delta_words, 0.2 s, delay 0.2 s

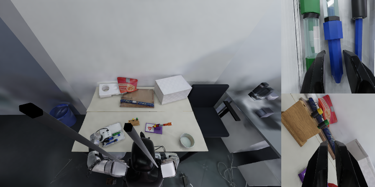R 9 903 342, -35 -3 94, 51 -84 17, 6. L -290 1001 320, 38 91 16, 41 -1 -91, 19. Camera 1019, 0 75 66, 100 0 0

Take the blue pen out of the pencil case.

R right 0 tipaway 0 close 1 L right 2 away 1 cw 1 close 1
